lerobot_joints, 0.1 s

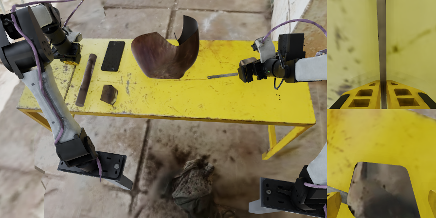R joints 11 111 53 9 -16 -16, 430 -180 24, 56 39 -73, 55 -84 -3, 94. L joints 28 130 97 -56 0 24, 379 511 12, 1 1 -100, 7 -100 -1, 6. Camera -114 -9 728, 42 16 -89, 18 -98 -9
{"right_j1.pos": 10.9, "right_j2.pos": 111.2, "right_j3.pos": 52.6, "right_j4.pos": 9.5, "right_j5.pos": -16.1, "right_j6.pos": -15.8, "right_grip.pos": 100, "left_j1.pos": 27.6, "left_j2.pos": 130.0, "left_j3.pos": 96.6, "left_j4.pos": -56.0, "left_j5.pos": -0.2, "left_j6.pos": 23.6, "left_grip.pos": 6}

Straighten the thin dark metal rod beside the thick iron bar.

{"right_j1.pos": 11.7, "right_j2.pos": 114.2, "right_j3.pos": 54.3, "right_j4.pos": 12.7, "right_j5.pos": -15.8, "right_j6.pos": -15.0, "right_grip.pos": 100, "left_j1.pos": 27.6, "left_j2.pos": 129.4, "left_j3.pos": 96.1, "left_j4.pos": -56.1, "left_j5.pos": -0.1, "left_j6.pos": 23.4, "left_grip.pos": 0}
